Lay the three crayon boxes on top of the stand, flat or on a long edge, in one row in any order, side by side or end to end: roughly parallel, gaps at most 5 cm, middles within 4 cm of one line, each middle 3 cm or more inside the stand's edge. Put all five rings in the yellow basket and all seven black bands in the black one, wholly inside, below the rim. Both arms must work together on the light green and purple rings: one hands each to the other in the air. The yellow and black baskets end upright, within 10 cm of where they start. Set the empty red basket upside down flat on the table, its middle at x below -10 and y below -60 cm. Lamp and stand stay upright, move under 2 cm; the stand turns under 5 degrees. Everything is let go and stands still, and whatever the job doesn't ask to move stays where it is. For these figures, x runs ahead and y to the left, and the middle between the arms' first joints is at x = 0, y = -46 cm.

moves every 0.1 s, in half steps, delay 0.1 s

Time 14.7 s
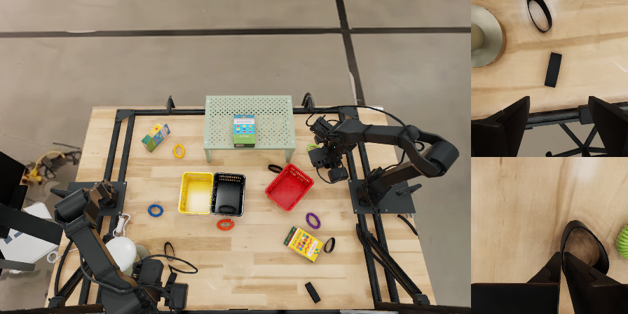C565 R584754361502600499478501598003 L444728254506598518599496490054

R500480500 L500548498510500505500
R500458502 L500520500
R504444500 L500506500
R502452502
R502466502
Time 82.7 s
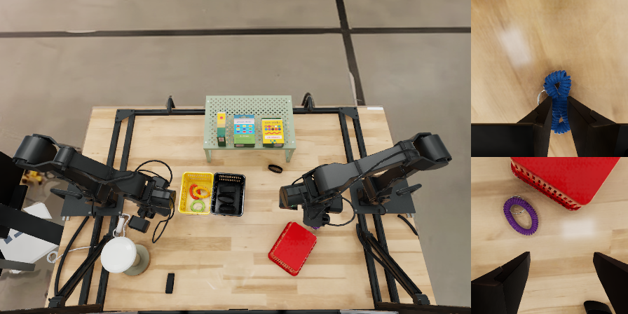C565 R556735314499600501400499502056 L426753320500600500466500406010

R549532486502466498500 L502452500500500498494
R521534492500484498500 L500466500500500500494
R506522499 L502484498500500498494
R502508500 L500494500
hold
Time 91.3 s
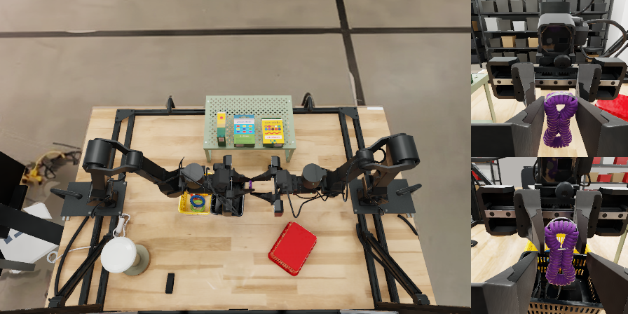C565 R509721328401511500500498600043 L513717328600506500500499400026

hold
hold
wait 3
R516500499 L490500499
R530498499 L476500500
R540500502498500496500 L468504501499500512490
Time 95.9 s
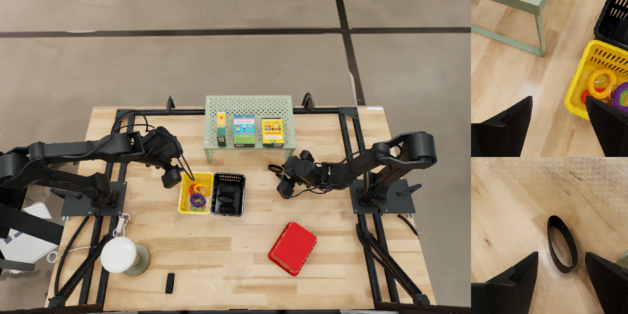C565 R540754356440566545558498581041 L451729353551583520536500407049

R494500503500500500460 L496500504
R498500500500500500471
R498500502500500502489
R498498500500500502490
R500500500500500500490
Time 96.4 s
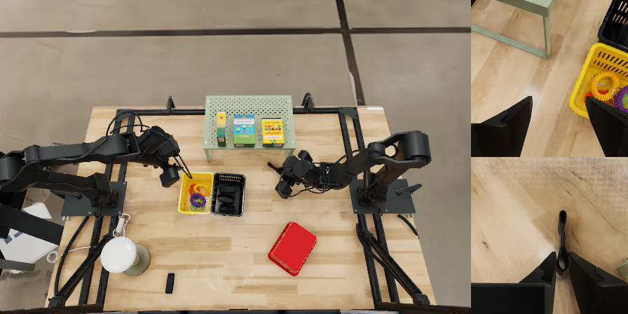C565 R539755356439566545558498581010 L450729354554582522538500407049

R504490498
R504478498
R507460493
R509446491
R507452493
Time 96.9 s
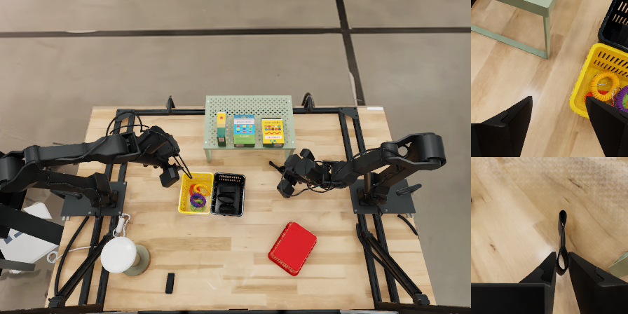C565 R540749355439566545558498582010 L450729354554581522538500407049

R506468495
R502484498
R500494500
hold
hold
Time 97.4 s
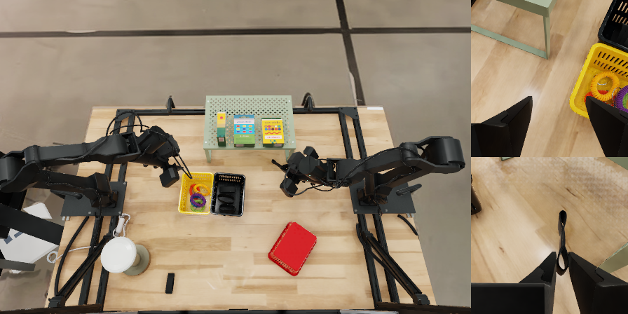C565 R541744354440566545558498582010 L450729354554581522538500407049

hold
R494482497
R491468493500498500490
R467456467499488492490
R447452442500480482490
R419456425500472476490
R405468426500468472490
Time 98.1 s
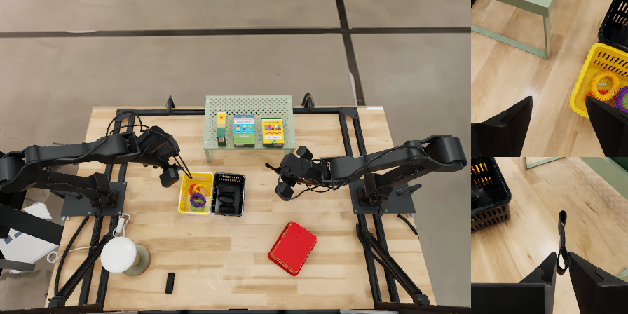C565 R533735346441571539549494587010 L450729354554581522538500407049

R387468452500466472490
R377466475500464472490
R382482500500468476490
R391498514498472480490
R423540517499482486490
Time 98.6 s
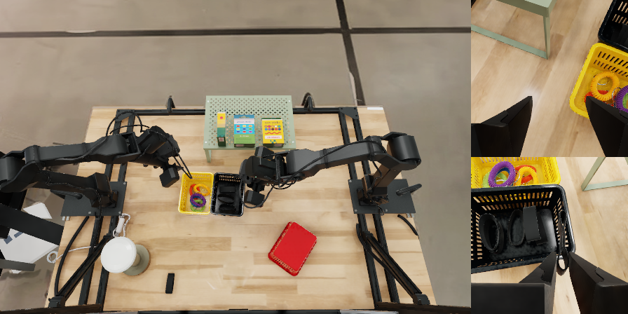C565 R505729339450584522521487597010 L450729354554581522538500407049

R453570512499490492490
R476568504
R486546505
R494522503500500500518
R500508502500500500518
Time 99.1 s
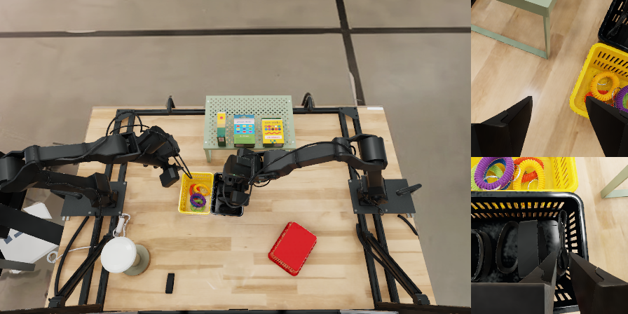C565 R495741341453586518514487598011 L450729354554581522538500407049

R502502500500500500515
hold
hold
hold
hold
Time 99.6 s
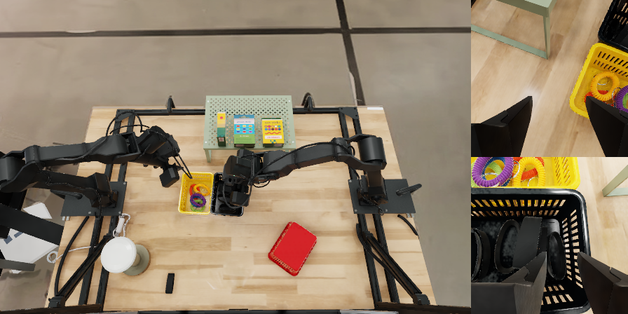C565 R495742341453587518514487598026 L450729354554581522538500407049

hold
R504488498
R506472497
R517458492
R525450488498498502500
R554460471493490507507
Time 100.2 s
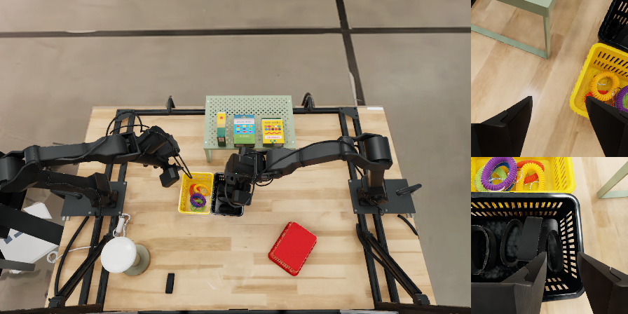C565 R498735340453586518514487598026 L450729354554581522538500407049

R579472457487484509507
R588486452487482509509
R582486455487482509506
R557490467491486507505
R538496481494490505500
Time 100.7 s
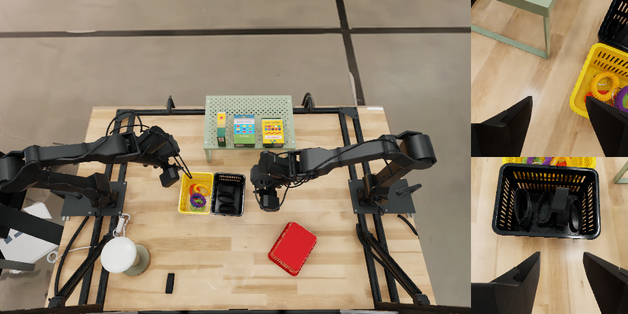C565 R515729330445584503502498600037 L450729354554581522538500407049

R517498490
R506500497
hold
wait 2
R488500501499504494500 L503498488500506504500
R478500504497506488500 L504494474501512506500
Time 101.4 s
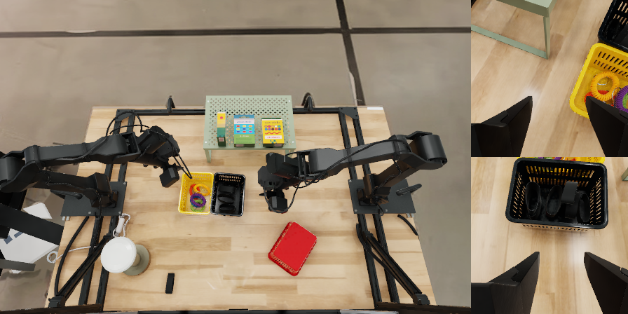C565 R518728329444583500499499600038 L450729354554582521537500407049

R453498510496514476500 L509488445505528510500
R431496514493520466500 L513484421507540513500
R413496518492526459500 L515478392512556517500
R407498518494528452500 L513476376514564519500
R421496517497524462500 L510474369516568519500
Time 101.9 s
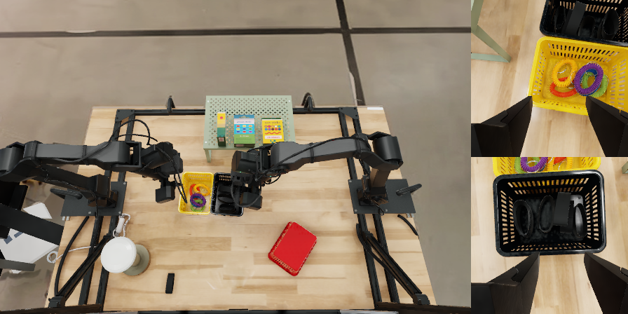C565 R503728331468595502515503599038 L453725335550586509505507400049

R441500513497518470500 L510472367516570519500
R466508507498510482500 L502472369518570519495
R484512503499504492500 L500470367520572516495
R494512501 L492472368519572514495
R498504498 L488470369519572512500
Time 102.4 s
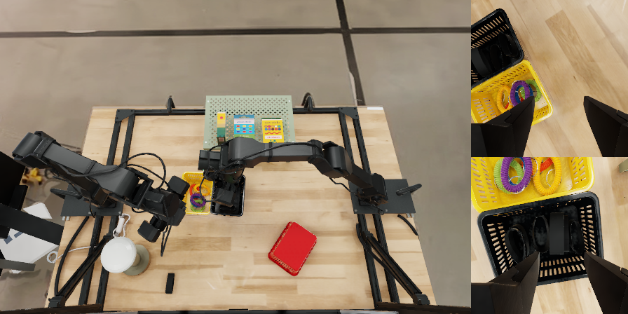C565 R493729334486599504526500597038 L455718302536593495444517419045

L479472371521572510500
L473472372521572510500
L465488377523572512500
L461500381525570514500
L465546401530560519500
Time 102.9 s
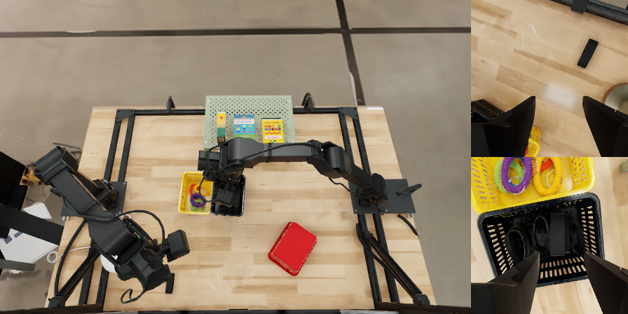C565 R493729334486599504526500597038 L449713270521598494406519472043

L473584420534548523500
L486606453534530523500
L494606476530516519500
L499578494519506514500
L500552500513502509500
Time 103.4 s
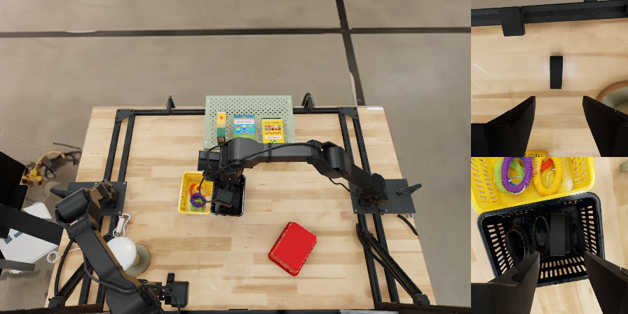C565 R493730334486599504526500597038 L444734256503599516400502505043

L500522498
L500508500
hold
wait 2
R498510500 L502510502
R496522502 L502520504
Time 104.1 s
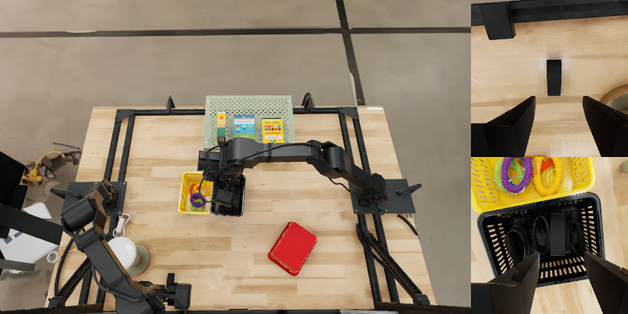C565 R493730334486599504526500597038 L444738256500598520400499505043

R492546505 L505544508
R490564505 L507562511500498500500
R490560505 L503560512
R492548503 L503548510
R494530501 L501532506
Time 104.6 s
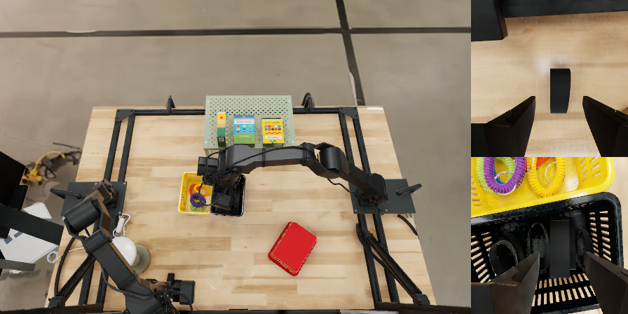C565 R491742335486599504526500597038 L445750258501598519400500504043

R496522500 L501522506
R498510500500500502461 L500510504500500500460
R498502502500500502461 L500504502500500500460
R500500502500500500473 L500500498500500500470
R500500500500500500489 L498502500502500500490
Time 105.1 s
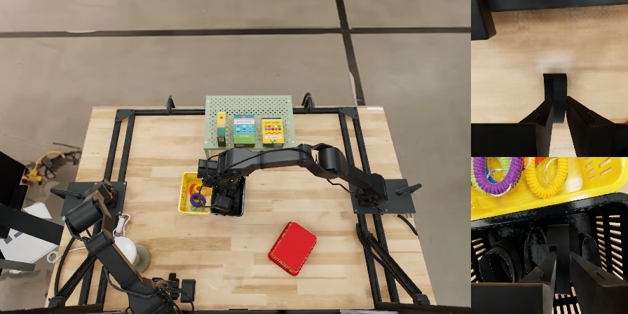C565 R490745335486599504526500597011 L445753259500598519400500504011

R502492502500500500489 L500490500502500500490
R502482500500500500489 L502480498500500500490
R502460502 L500460498
R504444500 L498446498
R504450502 L498452498
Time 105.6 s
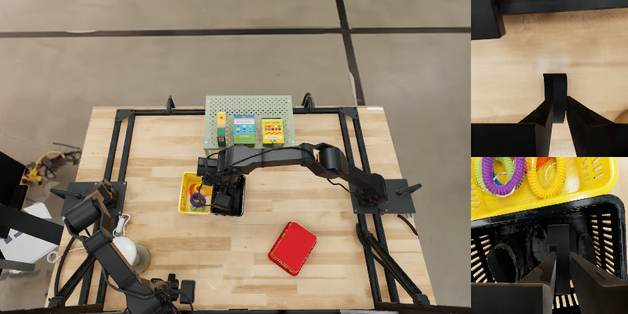C565 R490740335486599504526500597011 L445748258501598520400500504011

R504466502 L498468498
R502484500 L500484500
R500492500 L500494500
hold
hold
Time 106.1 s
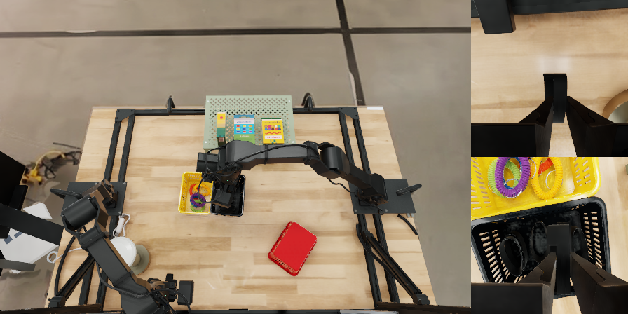C565 R491734335486599504526500597011 L445742258501598520400500504011

hold
R500500496501496508490
R503502494501494514490
R507504485505486532490
R510506479508480545490
R510516475510476549490
R508522477510478547490
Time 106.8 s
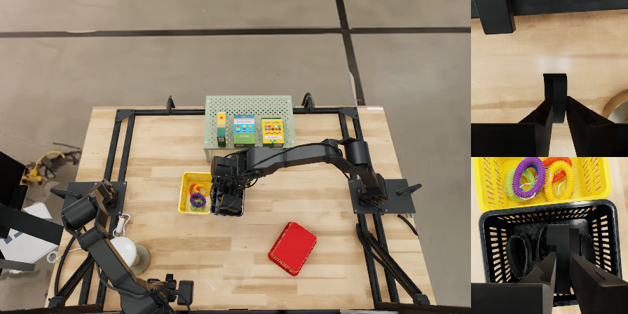C565 R492736331462592504515501599011 L445742258501598520400500504011

R495540488507488530490
R486554495503496512490
R484548501
R490540501
R494518501500500500515
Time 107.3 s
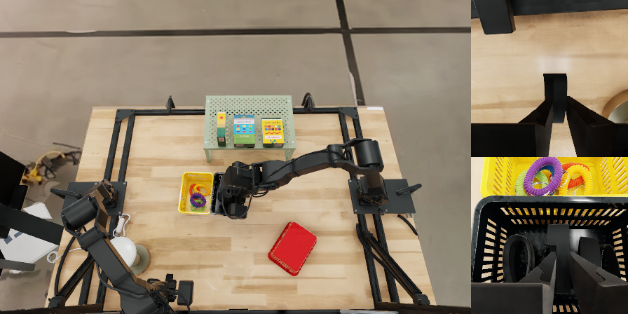C565 R490746329446584504507499600011 L445742258501598520400500504011

R498506500500500500515
R500502500500500500513
hold
hold
hold
